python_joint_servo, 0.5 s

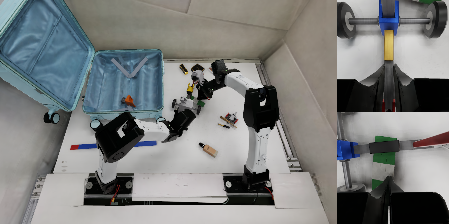R joints 12 127 97 -40 -38 -46, 450 -129 39, 15 65 -74, 92 -37 -14, 0. L joints -56 112 58 15 -31 -21, 326 -33 27, 80 -26 -54, -33 -94 -3, 14. Camera -115 39 850, 51 0 -86, -1 -100 -1
right.servo_j([0.205, 2.211, 1.701, -0.697, -0.658, -0.805])
right.gripper.move(0.000)
left.servo_j([-0.980, 1.951, 1.011, 0.258, -0.536, -0.366])
left.gripper.move(0.014)

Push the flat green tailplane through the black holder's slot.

right.servo_j([0.201, 2.196, 1.763, -0.843, -0.562, -0.791])
right.gripper.move(0.038)
left.servo_j([-0.974, 1.948, 1.007, 0.266, -0.519, -0.372])
left.gripper.move(0.000)
